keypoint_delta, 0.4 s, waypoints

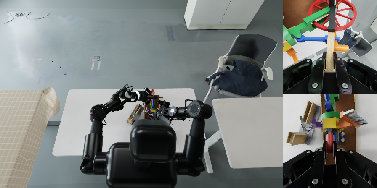R 111 1108 511, -22 91 34, 96 26 -8, 17. L 105 1042 645, 73 61 31, 2 -47 88, 17. Camera 1267, 1 84 54, 100 -2 0

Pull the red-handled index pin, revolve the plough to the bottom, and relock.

R500502510516505500484496503 L500500500500507485501491515
